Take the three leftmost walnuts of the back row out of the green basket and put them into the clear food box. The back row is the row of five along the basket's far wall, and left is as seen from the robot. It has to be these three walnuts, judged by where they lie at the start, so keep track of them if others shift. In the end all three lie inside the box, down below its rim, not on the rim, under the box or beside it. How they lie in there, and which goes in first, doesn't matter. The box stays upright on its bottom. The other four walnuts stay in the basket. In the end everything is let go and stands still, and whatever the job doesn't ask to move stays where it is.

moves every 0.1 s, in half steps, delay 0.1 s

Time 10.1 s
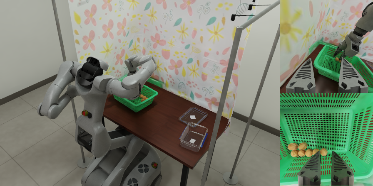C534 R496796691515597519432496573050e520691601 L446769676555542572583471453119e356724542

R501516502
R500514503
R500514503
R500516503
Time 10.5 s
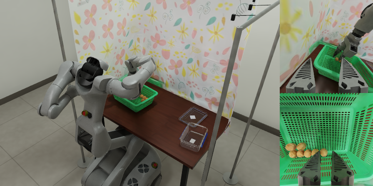C534 R496798692515597519432496573050e519693601 L446769676555542572583471453119e356724542

R500518503
R501516504
R500514503
R500512503499498498492
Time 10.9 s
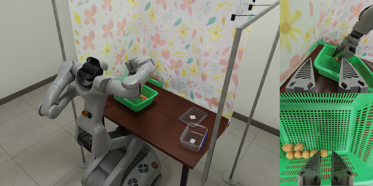C534 R496800692515597519432496573050e518694601 L446769676555542572583471453119e356724542

R500512503499498498492
R502510499499498498492
R502508496
R503506497
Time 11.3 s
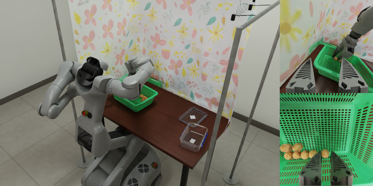C534 R496801693515597519432496573040e517696602 L446769676555542572583471453119e356724542

R503506497
R503504497
R503504497
R503504497500498500461
R503504497500498500461
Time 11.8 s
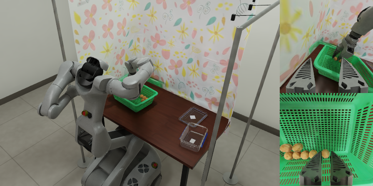C534 R496801693515597519432496573035e517696602 L446769676555542572583471453119e356724542

R503504497500498497469
R503504497500498497469
R500500500500500500469
hold
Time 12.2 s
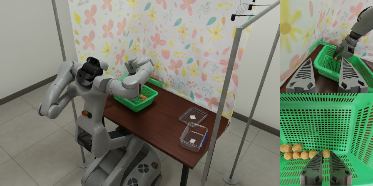C534 R496801693515597519432496573032e517696601 L446769676555542572583471453119e356724542

hold
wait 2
R495470494
R491440486
R493404482
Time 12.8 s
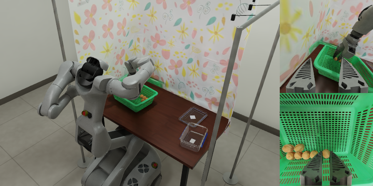C534 R495798691514597518432497573032e518693601 L446769676555542572583471453119e356724542

R498388476
R510390463
R523398452500500497490
R534424448499502498490
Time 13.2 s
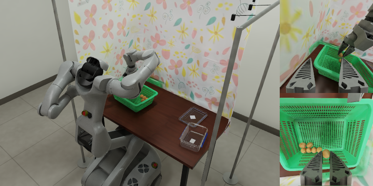C534 R494780684514597517431497573032e526679597 L446769676555542572583471453119e356724542

R535444452498502501490
R540464448e535438458
R542472447497500500490e531438456
R549478446
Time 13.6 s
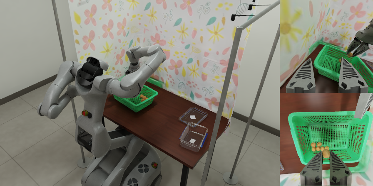C534 R501771673513598515432498573032e534667589 L446769676555542572583471453119e356724542

R544486447497500500490
R547494445
R547496445497500500490
R549496446
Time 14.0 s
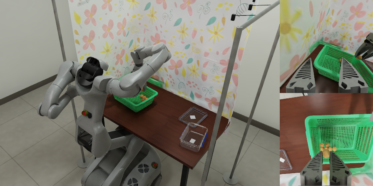C534 R509769661513598512432500573032e540661580 L446769676555542572583471453119e356724542

R549496446497500500490e523470452
R547496445e521470451
R544492447497500500490
R546494446497500500490
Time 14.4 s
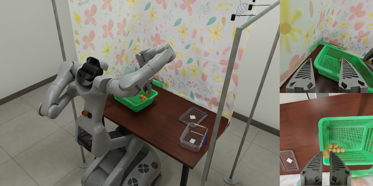C534 R518769650513599510432502573032e546657571 L446769676555542572583471453119e356724542

R549496446497500500490
R547496445497500500490
R546496446497500500490
R546496446497500500490
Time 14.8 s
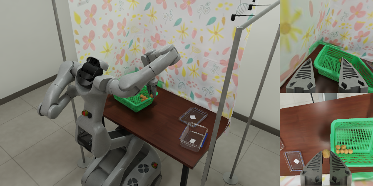C534 R527769638513599507432504574032e550655560 L446769676555542572583471453119e356724542

R546496446497500500490
R546496443497500500490
R546496443497500500490
R547496445497500500490e506492445
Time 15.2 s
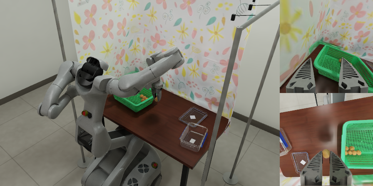C534 R535769627512599504432506574032e554655549 L446769676555542572583471453119e356724542

R546496446497500500490e505492446
R544494450497498500490
R544496447
R547498445497500500490
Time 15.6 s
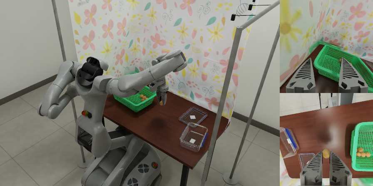C534 R544769615512599501432507573032e555655539 L446769676555542572583471453119e356724542

R545498444
R546498446497500500490
R545498444e496502451
R549498446497500500490e493504451
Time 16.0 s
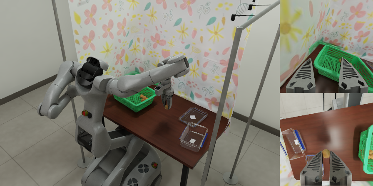C534 R552770603511599498432509573032e555657528 L446769676555542572583471453119e356724542

R547496450
R547498447499500498490
R546500446497500500490
R547498447
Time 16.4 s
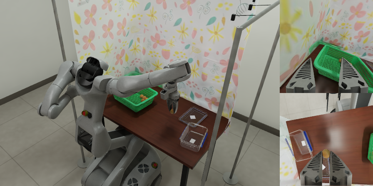C534 R561770592511599496432510573032e554660518 L446769676555542572583471453119e356724542

R547500445497500500490
R546500446
R547500445497500500490e494540458
R546498446e492540462
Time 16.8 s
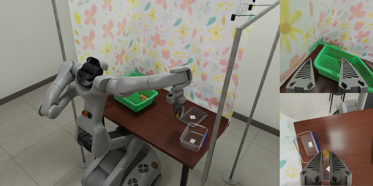C534 R570771580511599493432512572032e553664510 L446769676555542572583471453119e356724542

R547500447499502498490
R547502445497502500490
R549500446
R545504444497500500490
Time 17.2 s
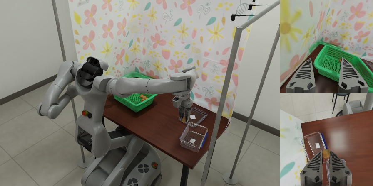C534 R578772569510599491433514573032e551670503 L446769676555542572583471453119e356724542

R544504447
R527502470
R522508474500500500490
R524516469e498506494
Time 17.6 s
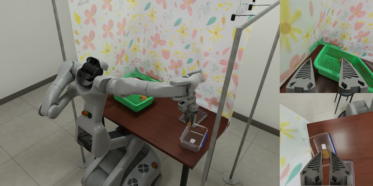C534 R585772560510599490433514572032e550674500 L446769676555542572583471453119e356724542

R524518467497500500490e499508496
R517506483
R512512490
R511518491
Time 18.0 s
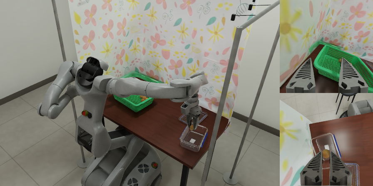C534 R589775555510599489433515572032e549676499 L446769676555542572583471453119e356724542

R506520492
R505516493
R506512495
R506510495
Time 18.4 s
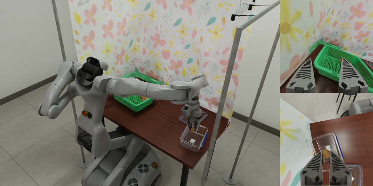C534 R590779554510599489433515572032e549679498 L446769676555542572583471453119e356724542

R505510496
R505510496
R507510496
R504506499
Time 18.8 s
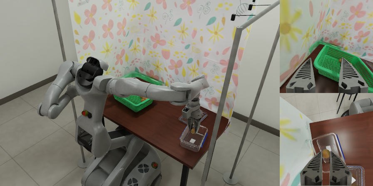C534 R591781553510599489433515572032e549680498 L446769676555542572583471453119e356724542

hold
hold
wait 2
R504520502
R507542505
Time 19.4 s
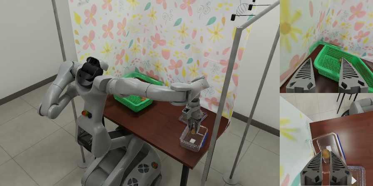C534 R591782553511599489432515572032e549681498 L446769676555542572583471453119e356724542

R503558497
R502564490
R502560490
R502554490
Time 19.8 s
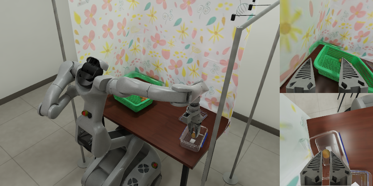C534 R593792553511599489432515572032e550683500 L446769676555542572583471453119e356724542

R502544493
R503536495
R505520496498500501516
R503506497498500501516
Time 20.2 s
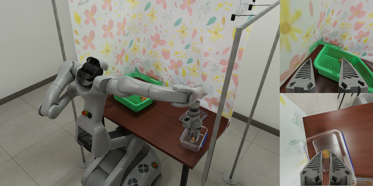C534 R593800552510599489432515572032e550685501 L446769676555542572583471453119e356724542

R504500499499500498515e499508498
Re497510497
R493504495
R496502495
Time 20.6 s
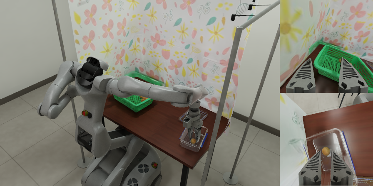C534 R594800552511599489432516572045e551686501 L446769676555542572583471453119e356724542

hold
R496466501
R493432504
R485402523
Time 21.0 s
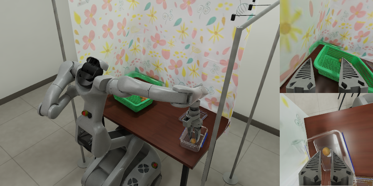C534 R593796552510599488432516572045e550685501 L446769676555542572583471453119e356724542

R480390532
R476406546503500497500
R473426552505500496500
R467452554505500496500
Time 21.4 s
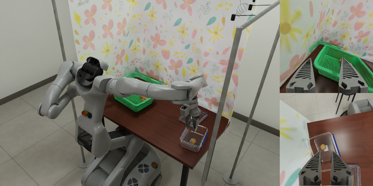C534 R587778558510599489432515572045e550679501 L446769676555542572583471453119e356724542

R467466554
R461480553503500497500
R460488555503498497500
R458494556504500499500
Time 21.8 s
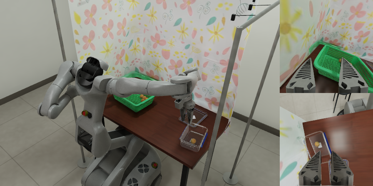C534 R580772570512599492432514572045e551672503 L446769676555542572583471453119e356724542

R458496556
R457496554504500499500e509468532
R454498554
R454496554502500499500
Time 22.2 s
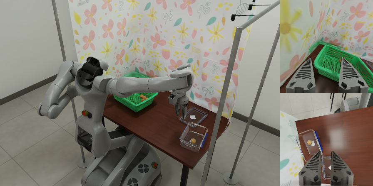C534 R571771581512599495432512573045e553667508 L446769676555542572583471453119e356724542

R455496556503500497500
R456498553
R455498556503500500500
R457500554
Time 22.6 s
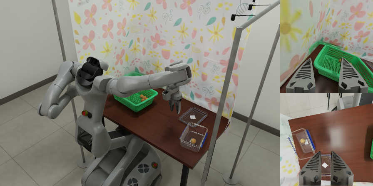C534 R563769593514599498432511573045e554662516 L446769676555542572583471453119e356724542

R454500554503500500500
R456502553
R456502553504500499500
R456502553
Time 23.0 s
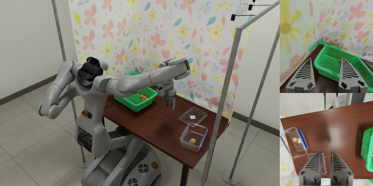C534 R555769604514599500432509573045e555658526 L446769676555542572583471453119e356724542

R454500554e492470562
R455502556502500499500e490470566
R459500558
R457502554503500497500
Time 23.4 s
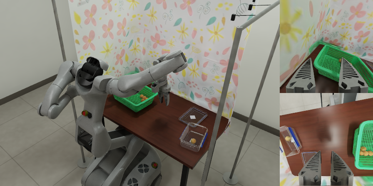C534 R546768616515599502432508573045e554653538 L446769676555542572583471453119e356724542

R458504556
R457504554503500500500
R458504556
R457504554502500499500
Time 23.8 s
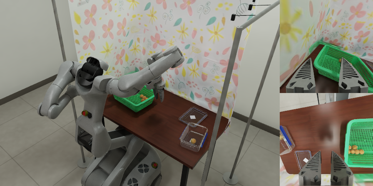C534 R537768627515599505432507573045e552652549 L446769676555542572583471453119e356724542

R458504556503500497500
R457504554
R457504554502500499500
R458504556503500497500
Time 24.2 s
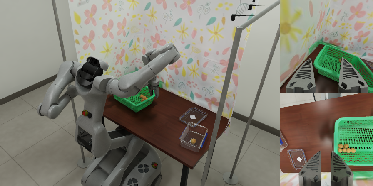C534 R528768639516598507432506573045e549652561 L446769676555542572583471453119e356724542

R460504555
R457504554502502499500
R457504554503502500500
R457504554
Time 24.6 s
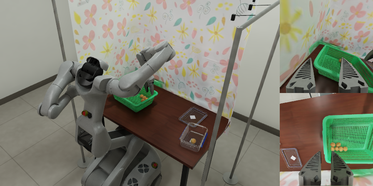C534 R520768650517598510432504573045e544654572 L446769676555542572583471453119e356724542

R457504554502500499500
R455504556
R457504554503500497500
R457506554e458512546
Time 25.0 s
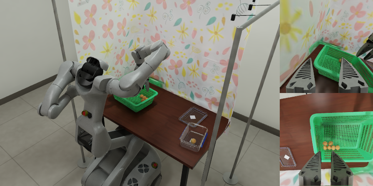C534 R512768662517598512432503573045e537657582 L446769676555542572583471453119e356724542

R457508554502500499500
R457516557503500500500
R458526553
R469542547502500499500
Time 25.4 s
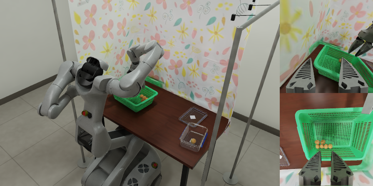C534 R504770674518597514432502573045e530661590 L446769676555542572583471453119e356724542

R475552542e463544536
R487558532
R500556518
R503550510
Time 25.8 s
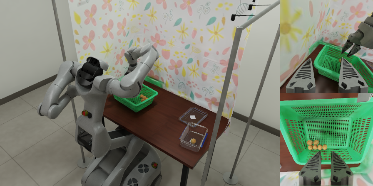C534 R500779682518597515432501573045e524669597 L446769676555542572583471453119e356724542

R504530505
R506524500
R510524502
R510526502
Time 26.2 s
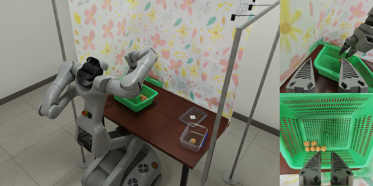C534 R500784683518597515432501573045e523674598 L446769676555542572583471453119e356724542

R507522502
R507520499
R507516499
R507516499
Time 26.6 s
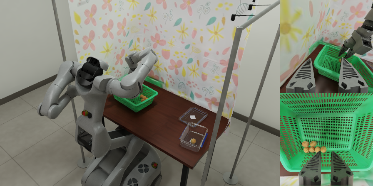C534 R501788684518597515432501573045e522677599 L446769676555542572583471453119e356724542

R507514499
R507516499
R507510499e506516498
R507506499e506512498
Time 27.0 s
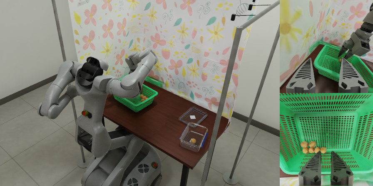C534 R501790684519597515432502573045e522678599 L446769676555542572583471453119e356724542

R502504499
hold
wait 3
R503504500
R504508499
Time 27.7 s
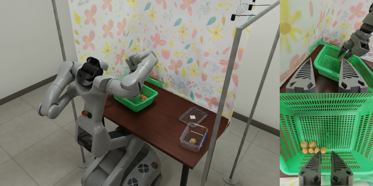C534 R501791684518597515432502573045e523680599 L446769676555542572583471453119e356724542

R506512500
R506510500
R504510499
R504512499
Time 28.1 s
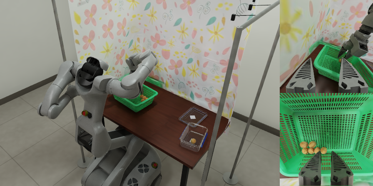C534 R502792684519597515432502574045e522681599 L446769676555542572583471453119e356724542

R506514500
R506512500
R504512499
R504512499
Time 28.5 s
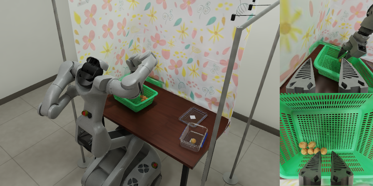C534 R502794684519597515432502574045e522682600 L446769676555542572583471453119e356724542

R503514500
R504514502e506518498
R504514502e506520498
R499510498
